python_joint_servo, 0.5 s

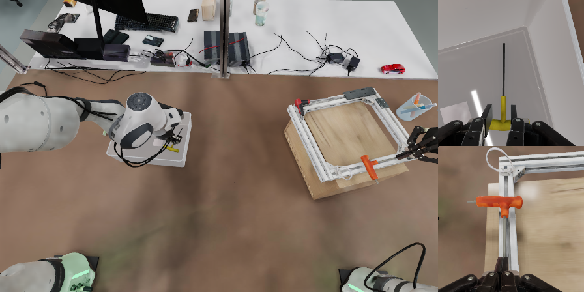R joints -8 -12 -12 -133 22 102 -132, 398 -566 276, -14 49 -86, 97 25 -2, 4. L joints -22 29 -7 -120 15 156 -22, 537 230 41, 13 -5 -99, -31 -95 0, 27. Camera 128 -5 864, 43 2 -90, 4 -100 0
right.servo_j([-0.137, -0.209, -0.214, -2.326, 0.387, 1.781, -2.297])
right.gripper.move(0.004)
left.servo_j([-0.382, 0.514, -0.129, -2.103, 0.256, 2.720, -0.387])
left.gripper.move(0.027)

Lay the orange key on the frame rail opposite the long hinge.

right.servo_j([-0.135, -0.130, -0.224, -2.300, 0.421, 1.790, -2.326])
right.gripper.move(0.000)
left.servo_j([-0.355, 0.579, -0.145, -2.083, 0.238, 2.768, -0.359])
